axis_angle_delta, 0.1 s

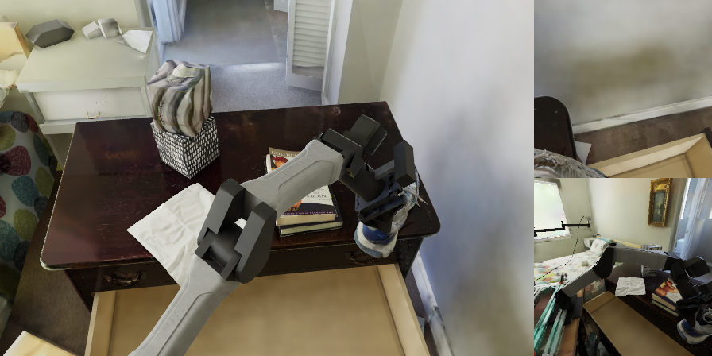R 515 -276 101, 15 -74 -66, -97 -23 4, 32. Camera -102 -276 860, 62 26 -74, 39 -92 0

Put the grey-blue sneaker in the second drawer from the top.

position: -3.1 -2.0 7.3; rotation: -0.44 -0.47 0.76 5.7; gripper: 0.0
